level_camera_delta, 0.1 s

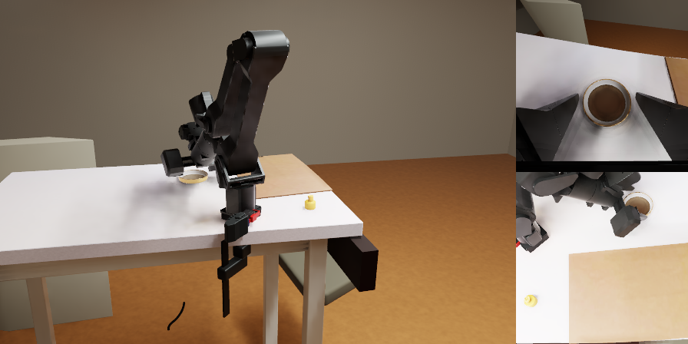R -161 424 1206, -36 67 65, 88 1 47, 86. Camera 447, 0 33 94, 100 0 0

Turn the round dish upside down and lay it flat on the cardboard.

R500506500500500500500
